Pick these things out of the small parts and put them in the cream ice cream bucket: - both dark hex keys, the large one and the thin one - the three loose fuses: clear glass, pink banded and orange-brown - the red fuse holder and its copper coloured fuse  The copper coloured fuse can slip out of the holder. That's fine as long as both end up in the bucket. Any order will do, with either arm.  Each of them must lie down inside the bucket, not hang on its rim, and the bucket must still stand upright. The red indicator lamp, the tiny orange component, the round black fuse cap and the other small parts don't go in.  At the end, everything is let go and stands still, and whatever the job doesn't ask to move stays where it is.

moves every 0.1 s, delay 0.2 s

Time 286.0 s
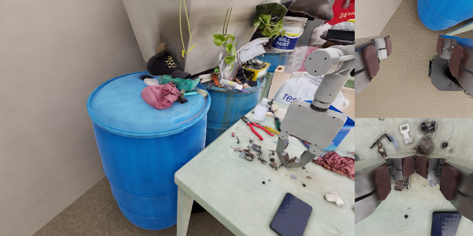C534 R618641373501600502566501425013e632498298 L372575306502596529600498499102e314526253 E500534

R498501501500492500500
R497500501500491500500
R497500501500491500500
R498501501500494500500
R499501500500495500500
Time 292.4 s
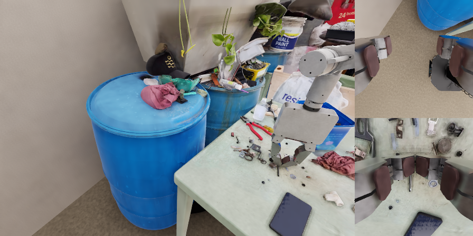C534 R611641373501600502590500457013e633499299 L372575306502596529600498499102e314526253 E500534

R498501494
R498501494
R499500494
R499500495
R499501496
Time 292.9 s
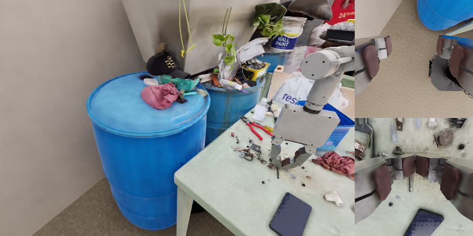C534 R610641370501600503590501457013e633497297 L372575306502596529600498499102e314526253 E500534

R499501496
R499500496
R499500497
R499501497
R499501497
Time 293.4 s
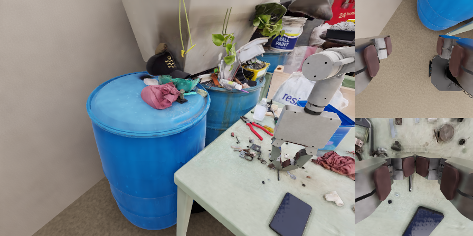C534 R609641368501600502590501457013e634497296 L372575306502596529600498499102e314526253 E500534

R499500498
R499500498
R499500497
R499501497
R499501497500499500500
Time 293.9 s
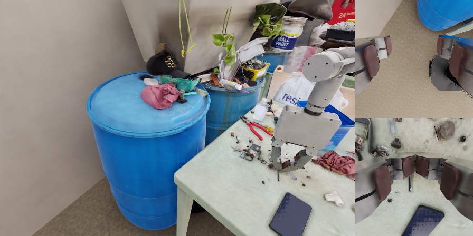C534 R608641367501600502590501457013e634496295 L372575306502596529600498499102e314526253 E500534

R499500498
R498500497
R499501497500499500500
R499501498
R499500498
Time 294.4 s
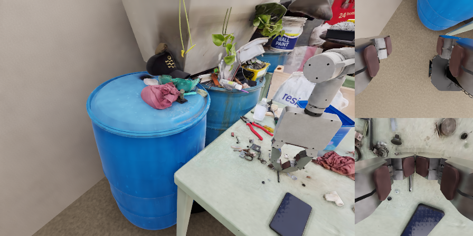C534 R608641366501600503591501458013e634495295 L372575306502596529600498499102e314526253 E500534

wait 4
R500500500
hold
R500499500
hold
hold
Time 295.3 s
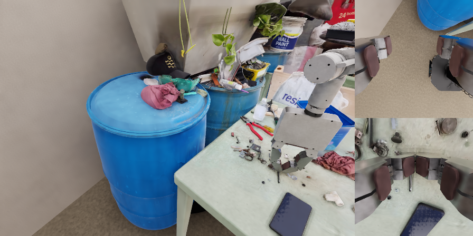C534 R607641365501600503591501458013e634495294 L372575306502596529600498499102e314526253 E500534

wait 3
R500498500
R500496500
R499497499
R499499498
R499500498
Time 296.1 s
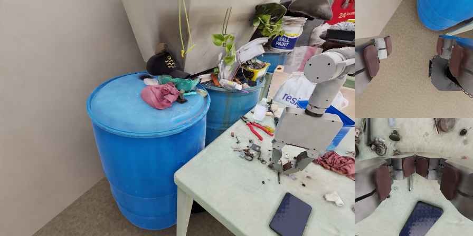C534 R608641364501600502591500458013e634495294 L372575306502596529600498499102e314526253 E500534

R499500498500499501500
R499500498
R499500498
R499500498
R499500498
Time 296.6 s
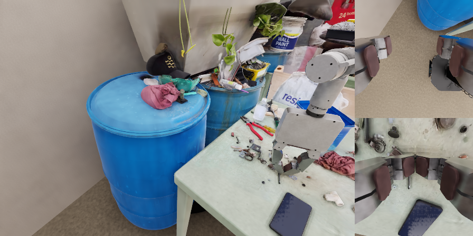C534 R608641363500600501591500459013e634495294 L372575306502596529600498499102e314526253 E500534

R499500498
R499500498
R499501499
R500502500
R500503500
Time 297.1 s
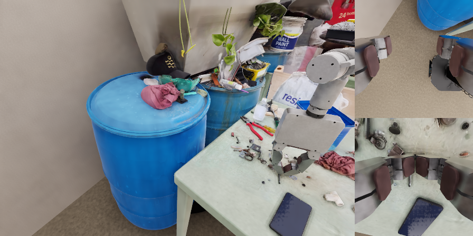C534 R607641362500600501591500459013e634494293 L372575306502596529600498499102e314526253 E500534

hold
hold
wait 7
R500503501
R499504502499500499500
R497502502
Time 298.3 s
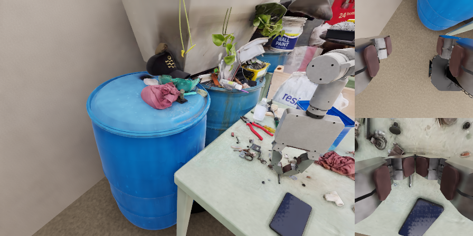C534 R606641362500600502591501459013e634494293 L372575306502596529600498499102e314526253 E500534

R496501502
R497500501
R496500500
R495500498
R495500495
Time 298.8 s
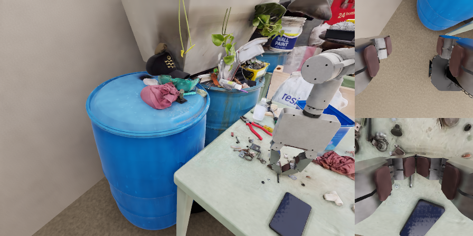C534 R606641363501600501591500459012e633495294 L372575306502596529600498499102e314526253 E500534

R495501493
R496501492
R497500494
R497500494
R497500494
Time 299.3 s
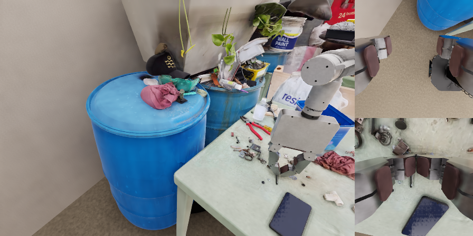C534 R603641361501600502591500459013e632494293 L372575306502596529600498499102e314526253 E500534

R497500494
R497501495
R498500495
R498500495
R498500496
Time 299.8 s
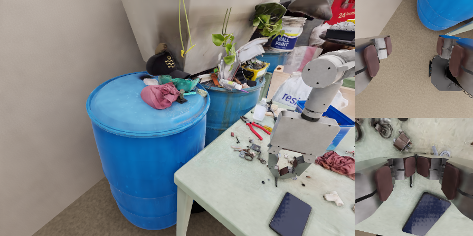C534 R601641359501600502591500459013e631492292 L372575306502596529600498499102e314526253 E500534

R498501497
R498501496
R499500497
R499500497
R499500497
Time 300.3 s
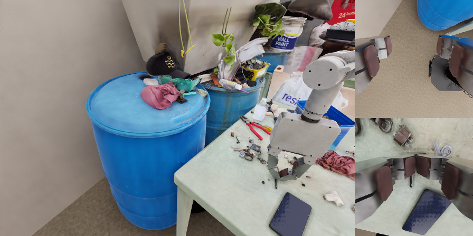C534 R600641357501600501591500459013e631491291 L372575306502596529600498499102e314526253 E500534

R499501498
R499501498
R499500497
R499500497
R499500497
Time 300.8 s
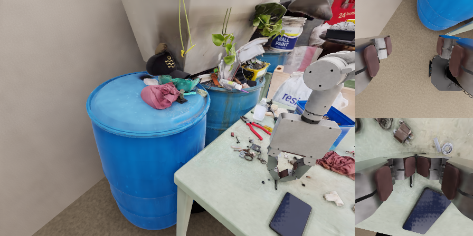C534 R599641356501600501591500459013e631491291 L372575306502596529600498499102e314526253 E500534

R499500498
R499501498
R500501497
R499500497
R499500498
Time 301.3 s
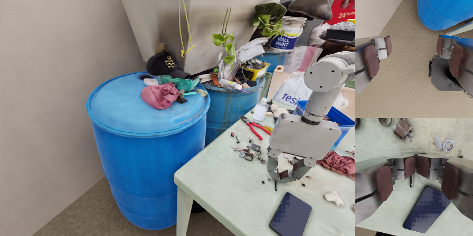C534 R599641355501600501591500459013e631491290 L372575306502596529600498499102e314526253 E500534

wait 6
R500499500
R500498500
R500498500
hold
hold
hold
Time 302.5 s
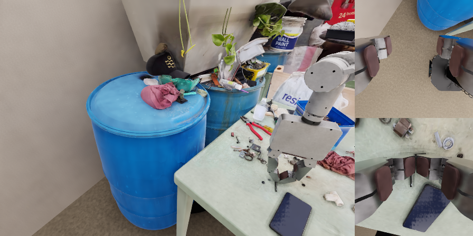C534 R599641354501600501591500459013e631490290 L372575306502596529600498499102e314526253 E500534

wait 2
R500499500
R500497500
R501498501
R502499503
R503500503501501501500
R502500502
R502500502
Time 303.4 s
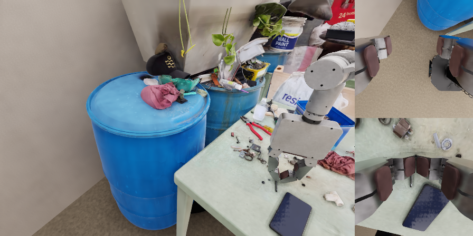C534 R599640354501600501591500458013e631490290 L372575306502596529600498499102e314526253 E500534

R502500502
R501500502
R501500502
R502500502
R502500502
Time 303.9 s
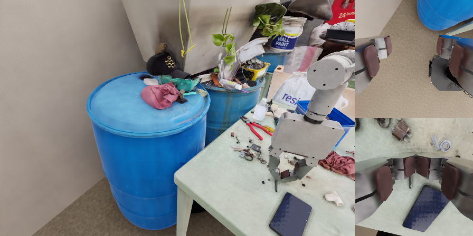C534 R600640355500600501591501458013e632490289 L372575306502596529600498499102e314526253 E500534

R501500502
R501500502
R501501501
R501502500
R500502500
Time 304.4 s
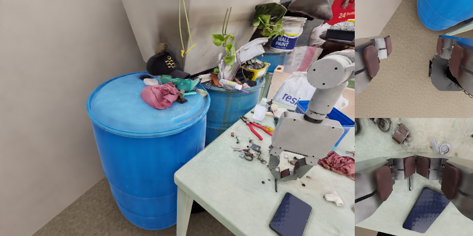C534 R601640356500600502591501458013e632491290 L372575306502596529600498499102e314526253 E500534

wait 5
R500501500
hold
hold
hold
R498504497499502500500
R496504494
R497502495
R496501495500502499500
R495500492
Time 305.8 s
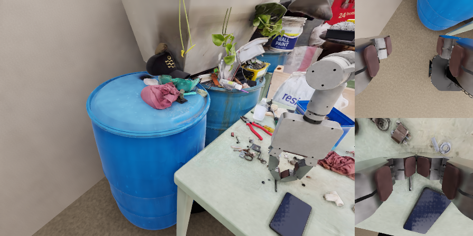C534 R600641356500600501590501456012e632491290 L372575306502596529600498499102e314526253 E500534

R497500494
R494504487499501500500
R493503488499502500500
R492507483
R495503490499501500500
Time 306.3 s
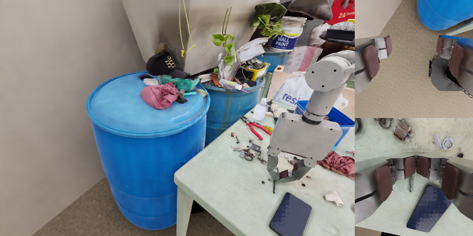C534 R598641354500600502589501454013e630490289 L372575306502596529600498499102e314526253 E500534

R493501491
R496500494500501500500
R497500495500502500500
R496500495
R496501495
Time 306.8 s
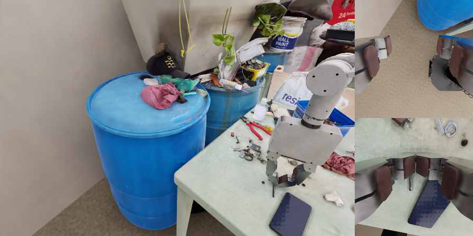C534 R596641350500600501588500452013e629488288 L372575306502596529600498499102e314526253 E500534

R496501496500501500500e491495497
R496500496e490495497
R497500496500501500500
R497501496
R498501497500501500500
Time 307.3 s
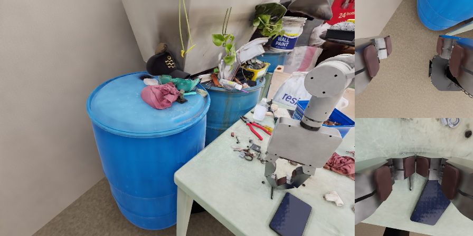C534 R594641348500600501587500450013e626486287 L372575306502596529600498499102e314526253 E500534

R498500497
R497500497
R497501498500501500500
R498501498
R498500498e492497499
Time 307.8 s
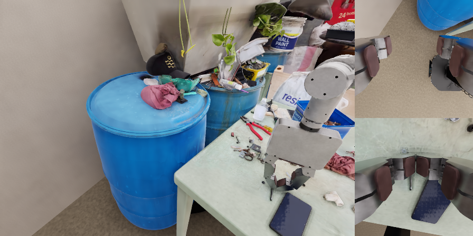C534 R592641346500600501586500450013e626486286 L372575306502596529600498499102e314526253 E500534

R498500499e491497499
R499501499500501500500
R498501498
R498500498
R498500498
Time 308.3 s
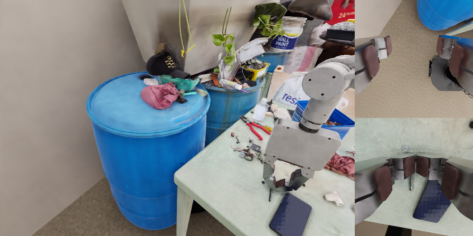C534 R591641346500600501586501448013e623484285 L372575306502596529600498499102e314526253 E500534

R498500498
R498501499500501500500
R498501499
R498500498
R498500498e492498499
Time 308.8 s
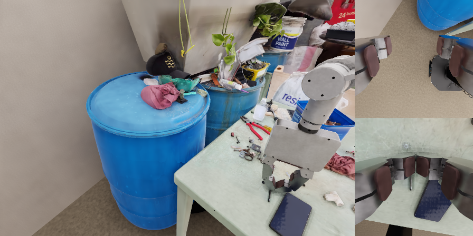C534 R590641345500600501585501448013e622484285 L372575306502596529600498499102e314526253 E500534

Re492498500
R501501500
hold
hold
hold
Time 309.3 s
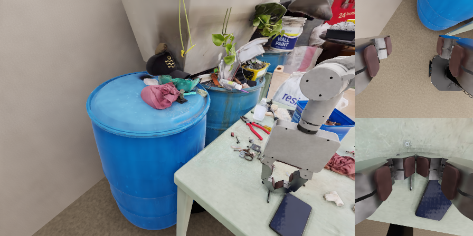C534 R589641344500600501585501447013e620483284 L372575306502596529600498499102e314526253 E500534

hold
R500499500
R500498500
R500498500
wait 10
R496501498
R492501497500501500500
R494501498
R494501498500502500500
R492501497
R494501498
R494500499500501500500e488497498
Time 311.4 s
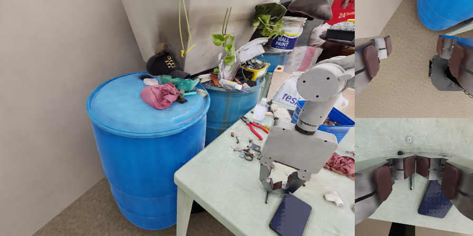C534 R587641343500600501584501446013e618483284 L372575306502596529600498499102e314526253 E500534

R492500498e486497498
R494500499
R494500500500502499500
R492500500
R494501500
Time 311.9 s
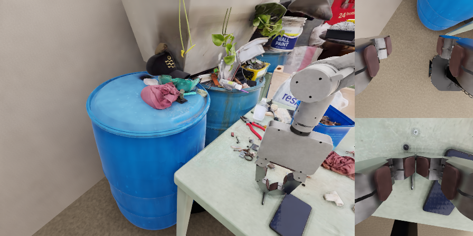C534 R583641343500600501583501444013e613482284 L372575306502596529600498499102e314526253 E500534

R494501500500501500500
R491501500
R493501499500501500500
R494500500500502500500
R492500501
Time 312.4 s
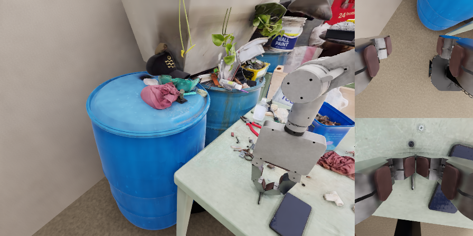C534 R580641343501600501582500443013e610481284 L372575306502596529600498499102e314526253 E500534

R493500500
R493500500500501500500e501501502
R492501501e501502503
R494501501500501501500
R494500501
